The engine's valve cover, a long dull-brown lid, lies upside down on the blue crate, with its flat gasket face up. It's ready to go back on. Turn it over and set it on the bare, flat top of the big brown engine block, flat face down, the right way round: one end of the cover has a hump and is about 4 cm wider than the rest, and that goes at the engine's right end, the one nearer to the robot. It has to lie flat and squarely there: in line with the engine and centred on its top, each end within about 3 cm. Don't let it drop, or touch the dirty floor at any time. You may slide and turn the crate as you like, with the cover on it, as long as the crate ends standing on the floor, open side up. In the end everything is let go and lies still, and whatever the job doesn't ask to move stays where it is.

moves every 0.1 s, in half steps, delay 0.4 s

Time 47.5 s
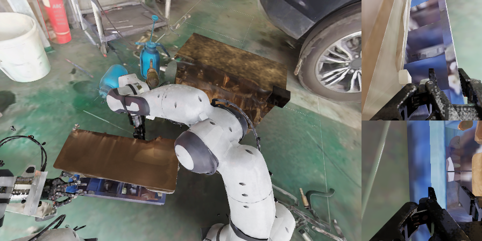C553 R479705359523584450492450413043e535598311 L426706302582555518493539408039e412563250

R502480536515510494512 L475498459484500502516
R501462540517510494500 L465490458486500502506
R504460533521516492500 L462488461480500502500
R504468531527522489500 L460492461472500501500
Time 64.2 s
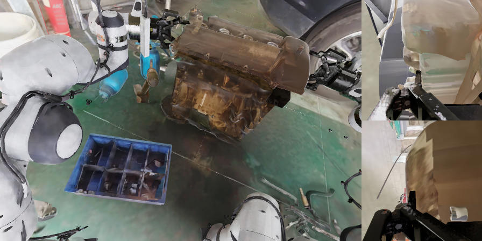C553 R622586392416501554499600497085e656630248 L520589425599503513498600496068e433584298

R492484499 L500480502
R492484499 L500480502
R492488499 L500484502
R492490499 L500486502
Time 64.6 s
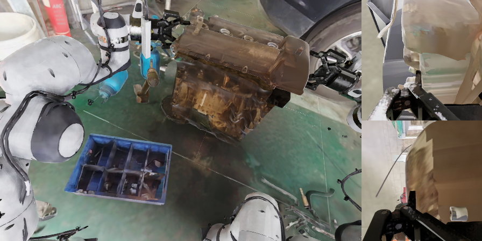C553 R622586393416500554500600500085e657633249 L521589425599502513498600499068e433585299

R492490499 L500486502
R494492499 L502488502
R496494500 L502490502
R496494500 L502490502
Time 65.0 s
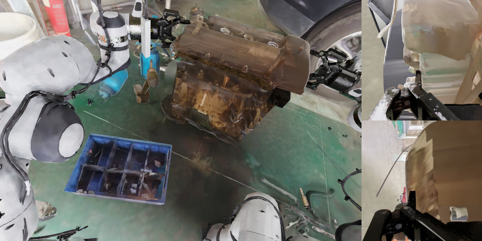C553 R622585393416500554500600500085e657633249 L520588425599502513499600499068e433585299

R496494500 L502490500
R496494500 L502490500
R496494500 L502490500
R496494500 L502490500
R496494500 L502490500
R496494500 L502490500
R496494500 L502490500
R496510502 L502502502
R496522503 L502510504
R495526505 L502512504
R496518502502502502490 L505498509502500498490
R498512500502504504490 L509488511504502500490
R498512498502504504490 L510486513
